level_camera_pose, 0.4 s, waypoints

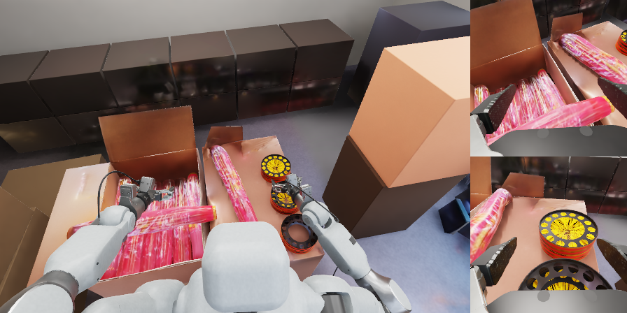R 192 943 691, -27 40 88, 95 -3 30, 100. L -323 796 550, 14 58 80, 98 0 -18, 100. Camera 1839, -3 75 66, 100 3 0
R548736423473540588595497530100 L419699387514558580598500482100

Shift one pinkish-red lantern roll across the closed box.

R556736450465569563584492554072 L447715395504573568599490506100
